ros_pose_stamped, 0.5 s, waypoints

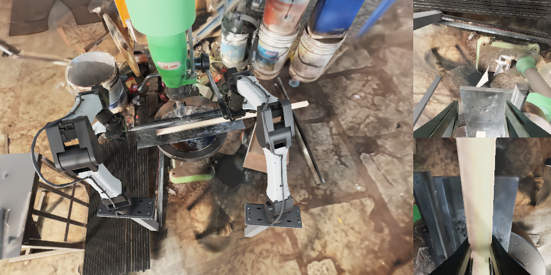R 406 -120 52, 1 5 -100, -96 -27 -2, 19. L 278 334 70, 3 -17 -98, 96 28 -2, 50. Camera -172 -37 901, 48 3 -88, 6 -100 0
right_pose: {position: {x: 0.4065, y: -0.1202, z: 0.0522}, orientation: {x: -0.798, y: 0.602, z: 0.010, w: 0.021}}
right_gripper: {position: 0.0186}
left_pose: {position: {x: 0.2781, y: 0.3345, z: 0.0701}, orientation: {x: 0.598, y: 0.796, z: -0.062, w: 0.063}}
left_gripper: {position: 0.0501}

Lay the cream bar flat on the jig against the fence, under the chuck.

right_pose: {position: {x: 0.3995, y: -0.1228, z: 0.0273}, orientation: {x: -0.798, y: 0.602, z: 0.021, w: 0.005}}
right_gripper: {position: 0.0000}
left_pose: {position: {x: 0.2783, y: 0.3346, z: 0.0703}, orientation: {x: 0.598, y: 0.796, z: -0.062, w: 0.063}}
left_gripper: {position: 0.0497}
